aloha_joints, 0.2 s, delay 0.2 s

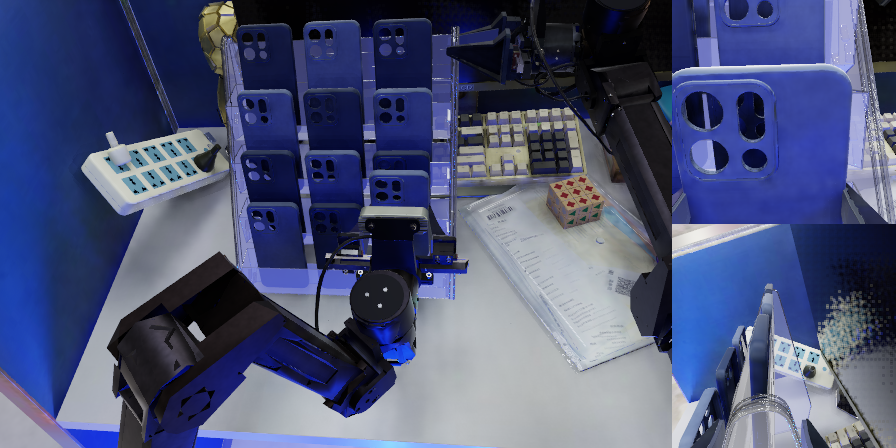R joints 10 167 179 3 -76 31, 578 -32 302, 6 100 5, 95 -5 -30, 41. L joints -46 117 49 75 -43 6, 421 43 165, 100 -4 8, -4 -100 -2, 71. Camera -121 2 766, 65 15 -74, 9 -99 -12
[-0.798, 2.034, 0.852, 1.310, -0.744, 0.100, 0.81, 0.181, 2.917, 3.126, 0.055, -1.331, 0.536, 0.46]

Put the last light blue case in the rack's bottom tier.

[-0.793, 2.132, 0.851, 1.320, -0.742, 0.046, 0.66, 0.181, 2.917, 3.126, 0.055, -1.331, 0.536, 0.29]
